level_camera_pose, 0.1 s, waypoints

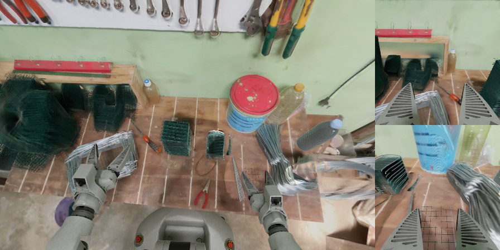R 229 837 125, -2 62 78, 100 1 2, 88. L -318 675 206, 1 44 90, 100 1 -2, 119. Base. Camera 857, -6 92 39, 100 6 0
R557709281498562578600501502088 L420669301501544590600501498119 B500500500

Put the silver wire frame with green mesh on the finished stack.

R557710281498562578600500502088
